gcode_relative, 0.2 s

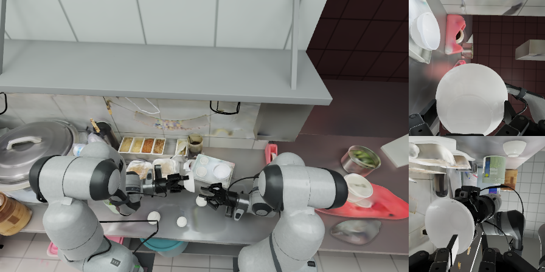R 316 -41 199, 18 98 4, -98 18 -4, 35. L 367 27 201, 20 -98 -2, 3 -2 100, 88. Camera -130 -54 1144, 65 1 -76, 4 -100 2

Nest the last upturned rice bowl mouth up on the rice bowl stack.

T1 G91 G1 X0.0 Y2.7 Z0.1 A0.0 B0.0 C0.0 S34.2
T2 G91 G1 X-0.4 Y0.1 Z1.2 A0.1 B-0.1 C-0.1 S48.4
